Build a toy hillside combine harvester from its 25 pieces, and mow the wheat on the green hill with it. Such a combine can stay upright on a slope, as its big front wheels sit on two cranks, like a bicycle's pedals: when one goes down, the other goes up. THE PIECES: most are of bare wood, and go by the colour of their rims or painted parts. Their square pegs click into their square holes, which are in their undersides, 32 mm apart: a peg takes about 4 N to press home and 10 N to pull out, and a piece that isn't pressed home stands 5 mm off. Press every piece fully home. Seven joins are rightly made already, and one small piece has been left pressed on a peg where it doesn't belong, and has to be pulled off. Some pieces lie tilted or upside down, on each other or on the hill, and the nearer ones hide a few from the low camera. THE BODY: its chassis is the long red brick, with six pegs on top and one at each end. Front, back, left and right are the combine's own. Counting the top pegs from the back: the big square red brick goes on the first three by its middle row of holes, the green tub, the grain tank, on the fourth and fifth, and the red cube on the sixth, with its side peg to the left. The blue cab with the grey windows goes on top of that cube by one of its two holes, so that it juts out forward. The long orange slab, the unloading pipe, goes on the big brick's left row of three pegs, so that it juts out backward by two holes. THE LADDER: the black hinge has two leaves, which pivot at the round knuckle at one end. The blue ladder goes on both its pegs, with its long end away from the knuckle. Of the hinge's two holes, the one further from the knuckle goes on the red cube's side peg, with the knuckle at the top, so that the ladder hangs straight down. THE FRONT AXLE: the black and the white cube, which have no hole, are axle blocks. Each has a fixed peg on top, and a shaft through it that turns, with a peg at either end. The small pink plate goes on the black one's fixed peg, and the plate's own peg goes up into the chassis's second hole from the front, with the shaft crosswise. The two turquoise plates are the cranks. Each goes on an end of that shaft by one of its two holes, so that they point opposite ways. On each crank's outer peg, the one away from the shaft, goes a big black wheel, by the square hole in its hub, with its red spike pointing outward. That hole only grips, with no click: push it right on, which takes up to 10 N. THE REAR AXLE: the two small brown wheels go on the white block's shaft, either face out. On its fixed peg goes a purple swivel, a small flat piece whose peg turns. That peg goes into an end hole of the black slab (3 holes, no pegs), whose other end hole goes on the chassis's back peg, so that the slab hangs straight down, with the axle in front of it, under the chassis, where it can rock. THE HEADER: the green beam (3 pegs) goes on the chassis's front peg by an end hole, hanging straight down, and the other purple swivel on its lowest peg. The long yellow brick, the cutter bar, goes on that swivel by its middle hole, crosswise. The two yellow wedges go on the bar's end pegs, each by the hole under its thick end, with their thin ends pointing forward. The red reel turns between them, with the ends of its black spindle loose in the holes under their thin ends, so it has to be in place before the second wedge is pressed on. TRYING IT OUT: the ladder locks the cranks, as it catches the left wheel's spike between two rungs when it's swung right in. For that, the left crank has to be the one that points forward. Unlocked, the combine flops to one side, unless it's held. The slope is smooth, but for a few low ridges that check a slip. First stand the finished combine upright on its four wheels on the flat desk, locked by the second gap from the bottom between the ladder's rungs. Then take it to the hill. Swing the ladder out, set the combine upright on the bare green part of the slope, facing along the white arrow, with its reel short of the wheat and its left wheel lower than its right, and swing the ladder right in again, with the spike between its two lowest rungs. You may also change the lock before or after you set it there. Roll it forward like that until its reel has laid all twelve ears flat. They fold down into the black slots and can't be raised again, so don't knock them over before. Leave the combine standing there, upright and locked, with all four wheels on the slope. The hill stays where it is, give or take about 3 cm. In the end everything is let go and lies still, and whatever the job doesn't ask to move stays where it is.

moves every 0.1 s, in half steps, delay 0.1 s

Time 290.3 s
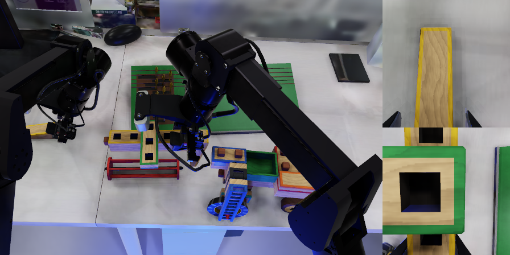C556 R502639338470595498495501600031 L432670364450587497496500600054

L494516502
L496512500
L494512500
L494514500
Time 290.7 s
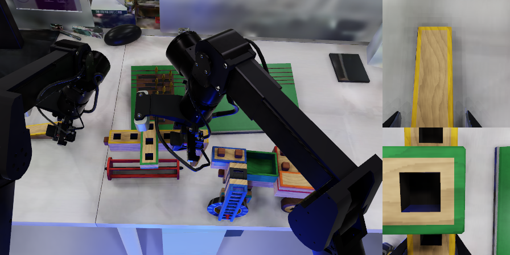C556 R502639338470595498495501600031 L431672364451587498496500600054

L494510502
L496506502
hold
L498502500500500498460
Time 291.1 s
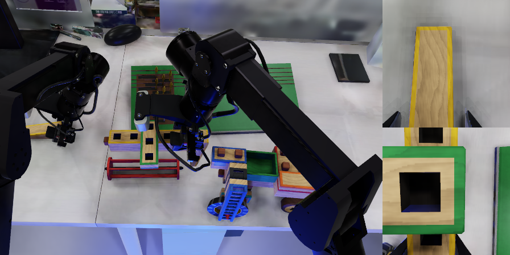C556 R502639338470595498495501600031 L431674364451587498496500600054

L498502500500500500460
L500502500500500500460
L500502500500502498470
L500502500500502498470
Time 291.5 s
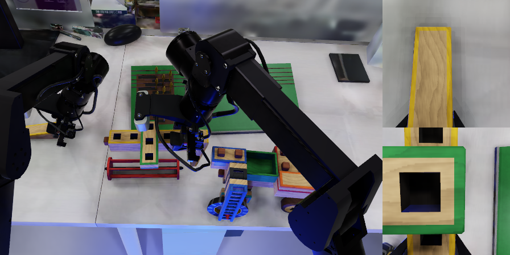C556 R502639338470595498495501600031 L430674365450587498496500600031

L502502500500500498470
hold
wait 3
R498510500 L502490500
R498522500 L504480498
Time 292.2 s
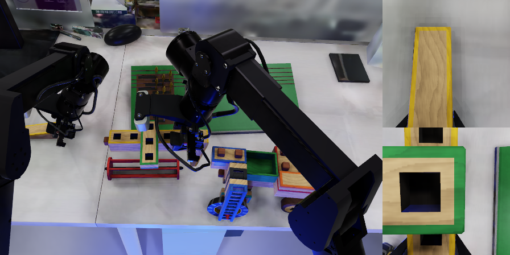C556 R502640338470595497495501600031 L430674365451587498496500600031

R496536502 L505452488495500490490
R494546504 L507424478491500483490
R494546506 L509414457484500465490
R495542508 L512420437477502449490
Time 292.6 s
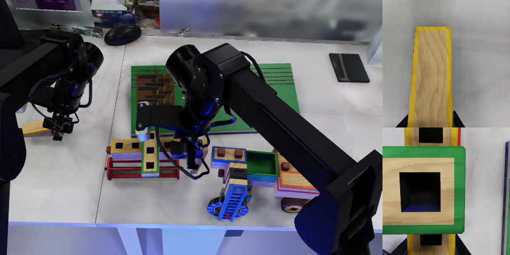C556 R502647337471595496495502600031 L432666362460591494495504600031

R495528508 L523450426474502438490
R496516506 L531472426476502431490
R498506506 L542484433483502427490
R498502504 L546484439489502425490
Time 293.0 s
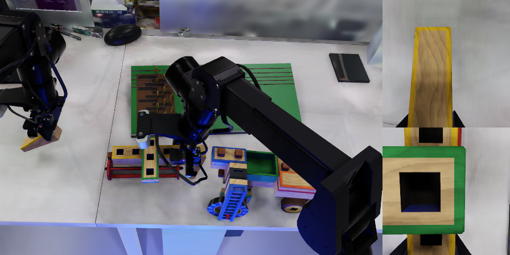C556 R502652338470595497495502600031 L436658350499598480498520598031

R498500504 L551472451499500426490
L552464461507496423490
L550458471515492425490
L547456477519490425490
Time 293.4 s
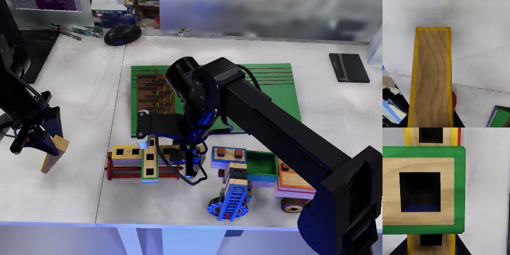C556 R502653338470595497495501600031 L444653340545587479504521598031

L543474487526488428490
L538494494528486430490
L536510502527486446490
L540512505524488460490
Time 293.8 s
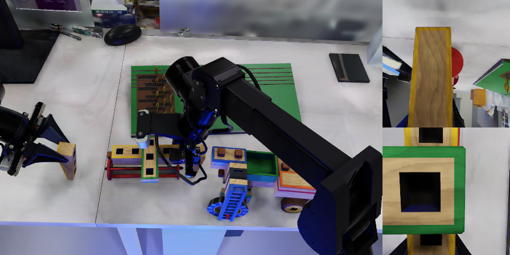C556 R501653338470595497495501600031 L450651337579561495500509600031

L537500508517494477490
L531492508509498487490
L518488505506498494490
L510490503
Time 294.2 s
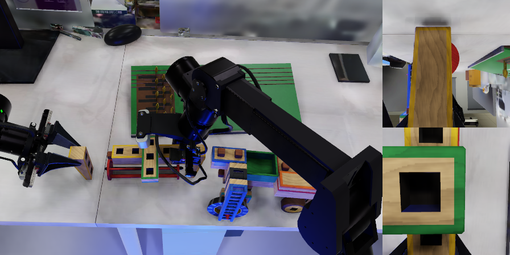C556 R501653338470595497495501600031 L455653337586551502497500600031

L506490502
L506490502
L506490502
L506490502
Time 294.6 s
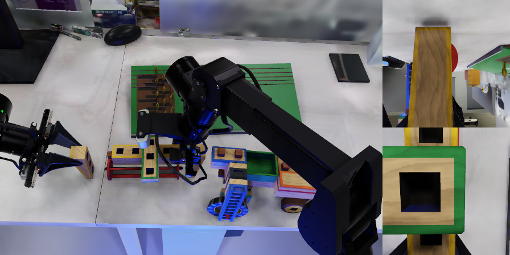C556 R502653338470595497495501600031 L456653337586551503497499600031

L506492500
L504494500
hold
hold
